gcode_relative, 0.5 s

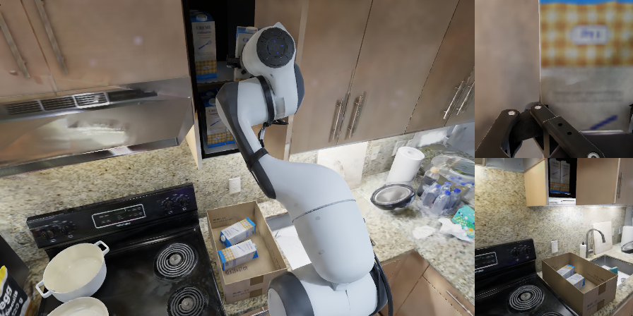R 540 -23 971, 93 -8 -35, 12 99 10, 67. Camera -253 157 1198, 81 -15 -57, -18 -98 -1

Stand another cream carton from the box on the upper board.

G91 G1 X3.8 Y-7.9 Z14.1 A-0.9 B-1.3 C0.4 S27.7
